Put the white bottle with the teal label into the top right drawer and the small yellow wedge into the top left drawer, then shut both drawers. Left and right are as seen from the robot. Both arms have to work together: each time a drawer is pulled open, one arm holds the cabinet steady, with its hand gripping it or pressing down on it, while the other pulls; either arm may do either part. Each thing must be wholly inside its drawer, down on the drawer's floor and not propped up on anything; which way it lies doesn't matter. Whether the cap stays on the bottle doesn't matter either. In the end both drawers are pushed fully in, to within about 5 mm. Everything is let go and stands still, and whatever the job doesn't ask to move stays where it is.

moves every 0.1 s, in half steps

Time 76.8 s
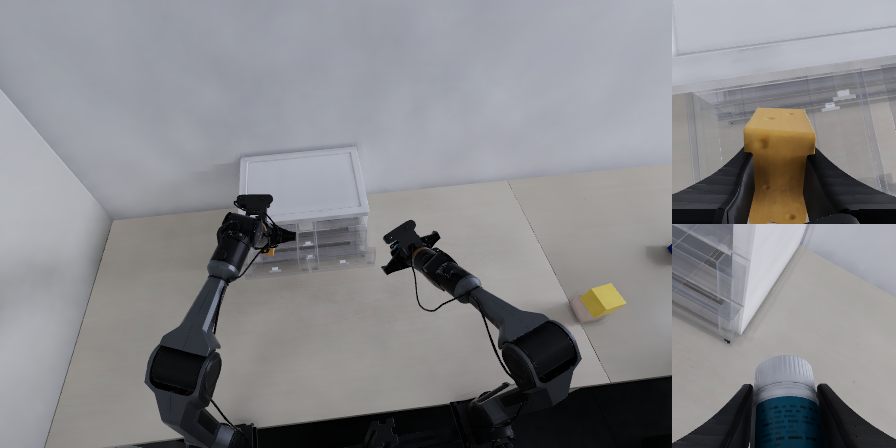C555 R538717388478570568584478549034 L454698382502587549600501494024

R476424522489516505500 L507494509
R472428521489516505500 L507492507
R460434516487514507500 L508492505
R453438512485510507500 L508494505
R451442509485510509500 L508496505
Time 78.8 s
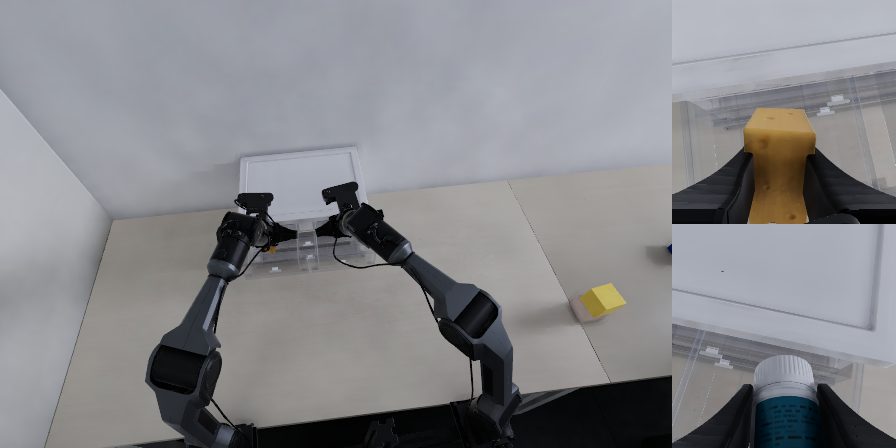C555 R501697392483580558595498530034 L455697383504586550600500493024

R488494501
R486496501502504500500
R488496501
R492494501
R498492502
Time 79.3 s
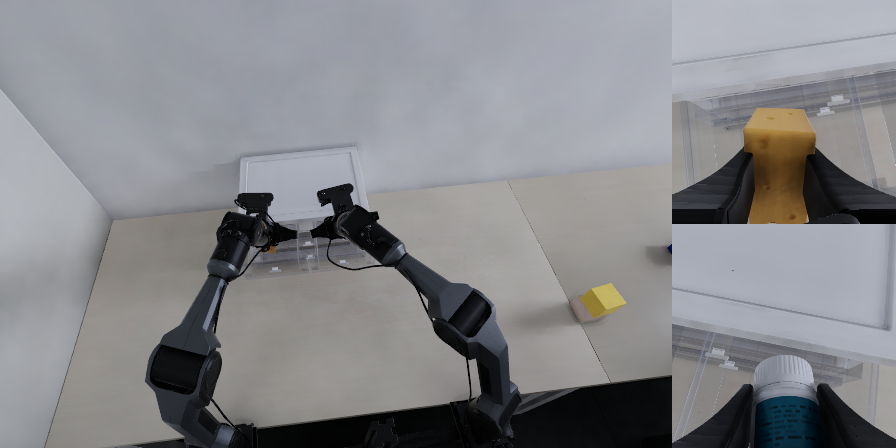C555 R498698391484580558596498529034 L455697383504586550600500493024

R500490502
R500490502
R500490502
R500492502
R500494500
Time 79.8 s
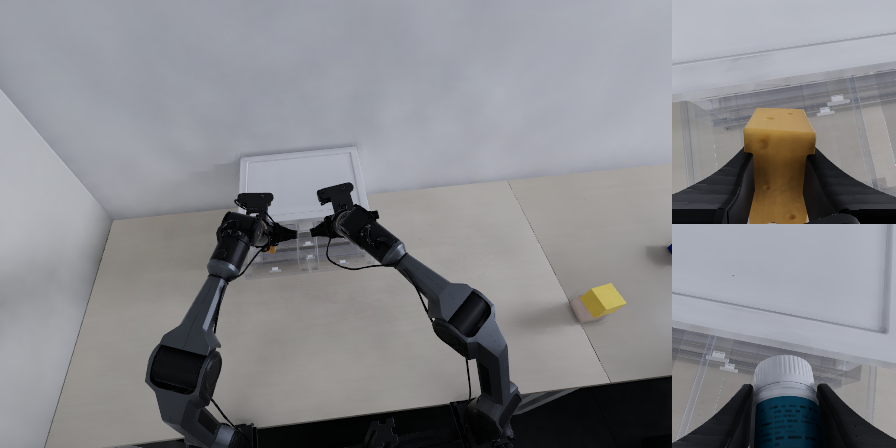C555 R498697392484580558596498528034 L455697383504586550600500493024

hold
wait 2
R500508504 L499506506
R499516510 L499514510
R499534514 L499530514
R498554516 L501548514
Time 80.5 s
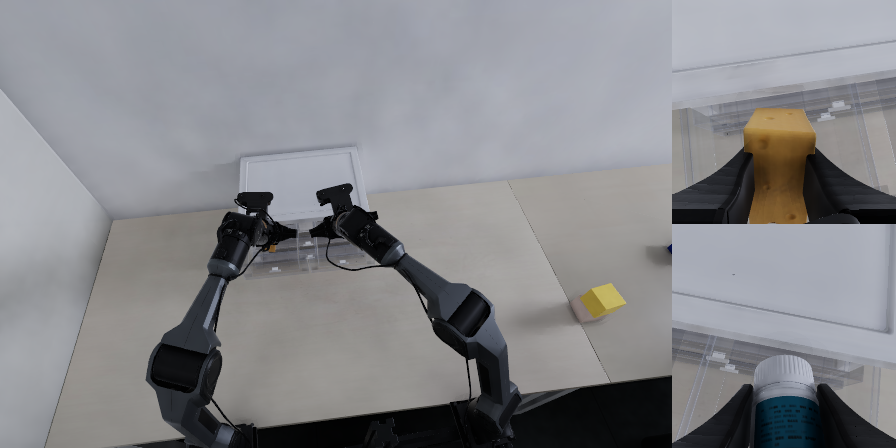C555 R498699392484580558596498529034 L455699385504585552600499493024

R499568512498500500500 L499566508
R501572512 L500574502
R502560516 L500568502
R502550520 L500560502
R502536522 L498546504
